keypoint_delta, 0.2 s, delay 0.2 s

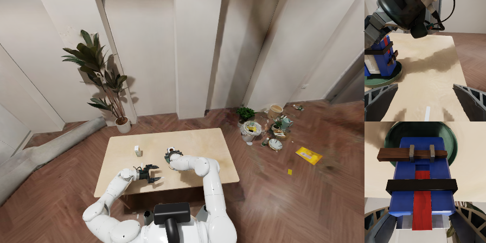R -95 1133 702, -21 65 73, -96 1 -28, 60. L -194 1159 520, 90 36 26, 27 0 -96, 79. Camera 1257, 0 73 68, 100 0 0

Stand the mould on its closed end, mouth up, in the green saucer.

R502516498460497490540497513 L500500500501500496498500505
